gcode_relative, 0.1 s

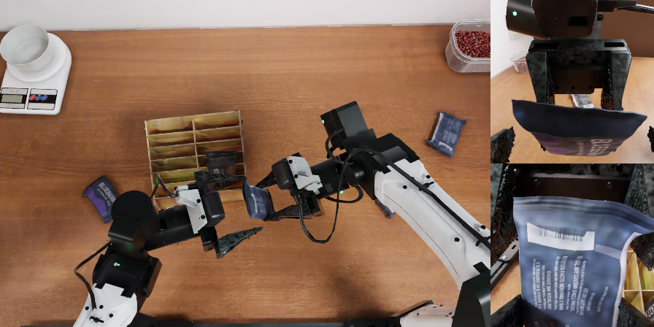R 217 12 214, -25 91 -32, 96 28 4, 50. L 208 40 238, 28 -96 -7, -96 -28 -3, 83. Camera 15 35 901, 37 1 -93, -1 -100 -2

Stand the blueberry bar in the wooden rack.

T1 G91 G1 X0.0 Y0.0 Z0.0 A0.0 B0.0 C0.0 S43.3
T2 G91 G1 X1.2 Y-0.2 Z-2.1 A0.2 B0.5 C-0.3 S42.6
